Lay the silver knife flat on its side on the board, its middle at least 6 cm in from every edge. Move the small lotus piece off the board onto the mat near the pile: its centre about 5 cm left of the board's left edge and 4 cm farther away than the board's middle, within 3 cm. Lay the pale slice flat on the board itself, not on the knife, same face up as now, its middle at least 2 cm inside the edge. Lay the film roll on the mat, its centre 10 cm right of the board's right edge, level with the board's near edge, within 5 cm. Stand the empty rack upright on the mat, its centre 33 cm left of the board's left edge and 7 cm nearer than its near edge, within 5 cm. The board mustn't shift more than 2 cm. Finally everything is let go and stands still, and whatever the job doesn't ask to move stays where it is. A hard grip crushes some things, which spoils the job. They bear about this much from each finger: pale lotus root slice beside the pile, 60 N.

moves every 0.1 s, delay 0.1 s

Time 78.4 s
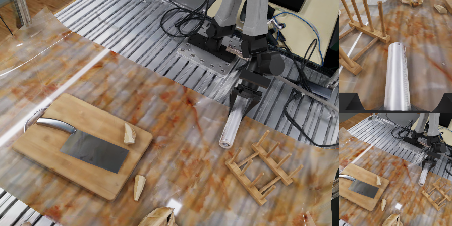C553 R581696395468556423408500538039

R499500500500500500490
R499480500
R499460500
R499461500
R501465495
R502479494
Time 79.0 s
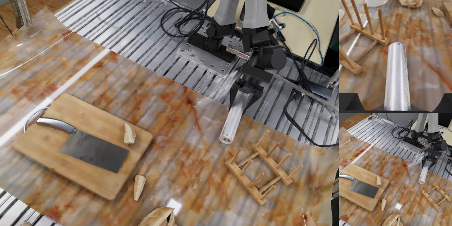C553 R581689396469556423407500538039

R500488497
R501487496
R502485493
R503485492496501499490
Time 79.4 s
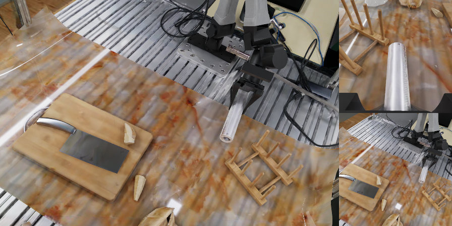C553 R580690397468558425407497538039

R502486493496501499490
R501491496
R500497499
hold
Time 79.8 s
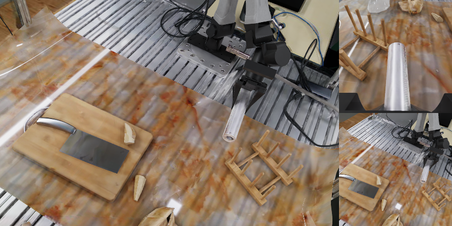C553 R581686395469556423407500538039

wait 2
R484497502
R469493504500503501490
R458491507500503500490
R468498510
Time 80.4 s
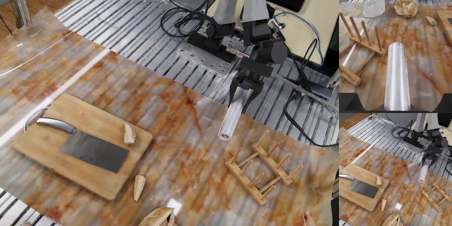C553 R573681394464553423410502544039

R472506514505498501490
R472509515506497501490
R465507516506497500490
R472506514505497500490
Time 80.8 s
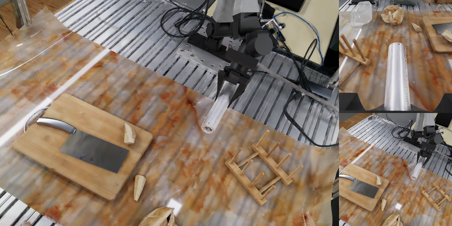C553 R561678396460553425412501548039

R475506513505496500490
R476507513505495499490
R469506514505496499490
R476507513504496499490
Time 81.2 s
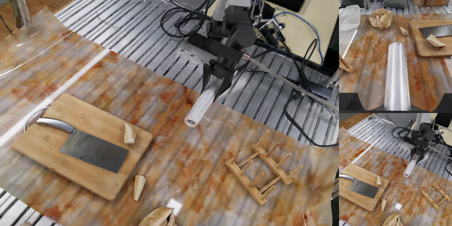C553 R546675399456552427415501552039

R479507511504495499490
R478506510504494499490
R471504511504495498490
R478503509503496499490
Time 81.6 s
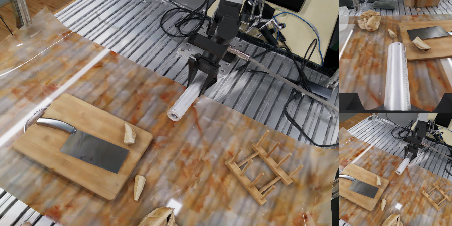C553 R537675402454554429416499554039

R479499504502494499490
R477494500500494499490
R468491500499495499490
R475493498499496499490
